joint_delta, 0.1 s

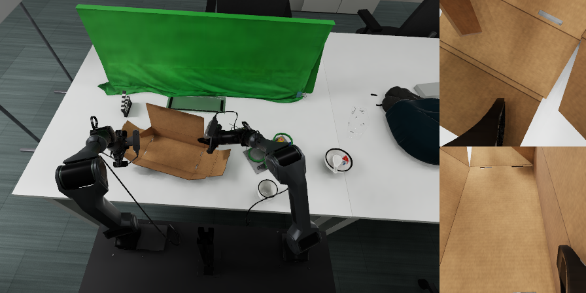R joints 29 128 -81 -90 -40 60, 398 80 64, 18 84 -52, 97 -22 -1, 3. L joints 18 94 -51 -5 37 102, 315 396 53, 26 6 -96, -94 -19 -27, 99. Camera -167 -20 934, 52 2 -85, 7 -100 2

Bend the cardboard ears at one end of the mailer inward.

R503499501496506504497 L472535423515548454501
